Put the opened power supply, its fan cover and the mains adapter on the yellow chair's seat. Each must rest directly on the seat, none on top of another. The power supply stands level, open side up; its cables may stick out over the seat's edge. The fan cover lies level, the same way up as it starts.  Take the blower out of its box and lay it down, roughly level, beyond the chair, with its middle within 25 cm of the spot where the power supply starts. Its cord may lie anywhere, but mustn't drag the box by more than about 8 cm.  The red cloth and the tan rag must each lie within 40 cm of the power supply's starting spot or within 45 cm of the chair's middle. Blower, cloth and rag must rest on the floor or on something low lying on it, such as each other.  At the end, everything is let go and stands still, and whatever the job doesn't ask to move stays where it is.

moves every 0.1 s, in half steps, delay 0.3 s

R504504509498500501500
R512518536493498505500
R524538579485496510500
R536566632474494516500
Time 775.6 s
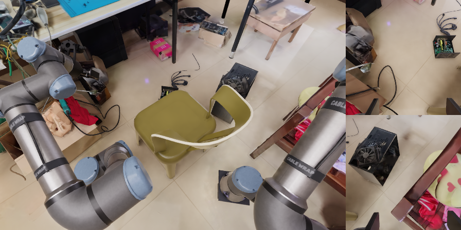C559 R648619347510587549598498483088 L402661401511588546598498481087

R539600686465492520500
R534636735455492522500
R523616695461492517500
R505646721454492515500
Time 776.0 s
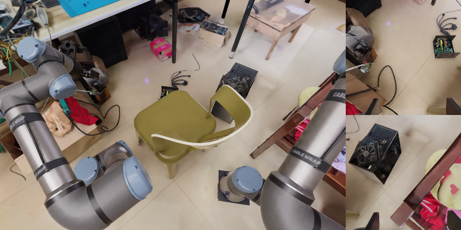C559 R651623355506590544599501484088 L402661401511588546598498481087

R483678742447490514500
R481648696457492510500
R459684722452490508500
R463640662463492504500
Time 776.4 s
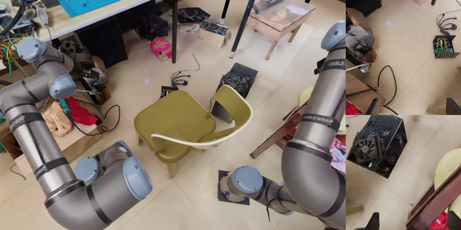C559 R654639381497596528599507487088 L402661401511588546598498481087

R440676684458490501500
R450636637468492500500
R426672659461488498500
R405702667455488496500
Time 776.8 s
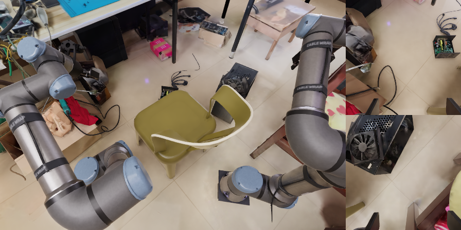C559 R651658405493599509599508489088 L402661401511588546598498481087

R419668634463490497500
R403684633461488493500
R401682617462488491500
R403672604467488491500
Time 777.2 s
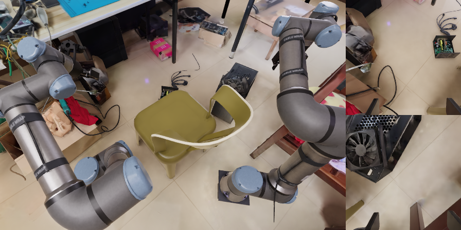C559 R643678424493599492600506492088 L402661401511588546598498481087

R419642580473490491500
R444598554481494495500
R465560531488496496500
R480532516493498498500
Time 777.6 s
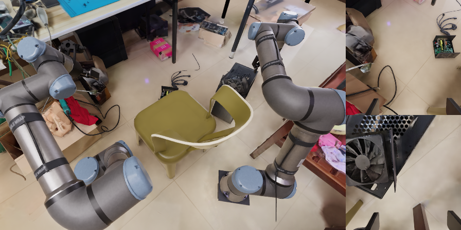C559 R632699439497597477600502497088 L402661401511588546598498481087

R490516508
R495508504
R499504503
hold
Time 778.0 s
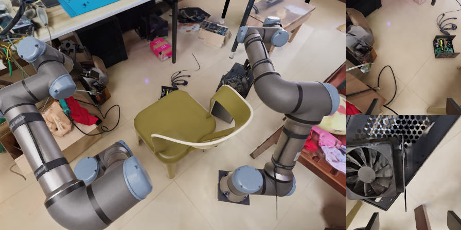C559 R626708444499596471600500499088 L402661401511588546598498481087

hold
hold
hold
hold
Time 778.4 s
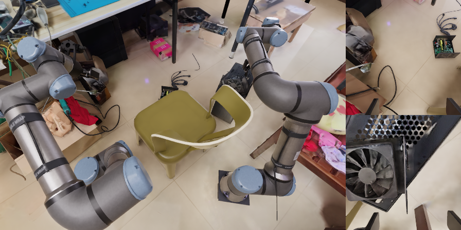C559 R626709444499595470600500499088 L402661401511588546598498481087

R497542525
R492622569
R488666592502498499500
R488648582
R492608557
R495562532
R498532516
R498514507
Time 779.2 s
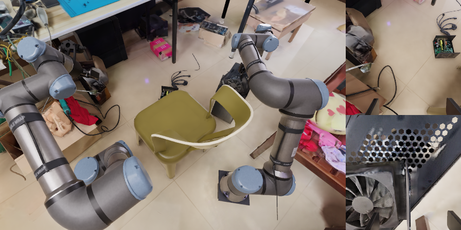C559 R625724453500596470600500499088 L402661401511588546598498481087

R500508504
hold
hold
hold
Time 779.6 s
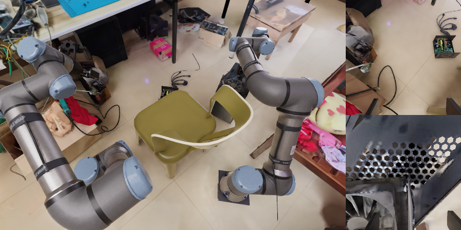C559 R625730455500596471600500500088 L402661401511588546598498481087

hold
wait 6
R500498500500500500460
R500498500500500500460
R500498500500500500460
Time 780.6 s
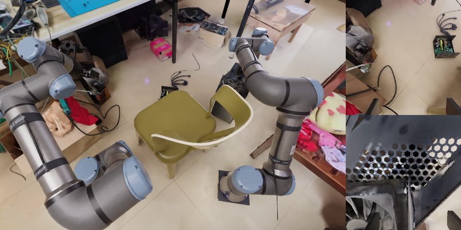C559 R625731456500596471600500500088 L402661401511588546598498481087

hold
R500498500500500500460
R500498500500500500460
R500500500500500500460
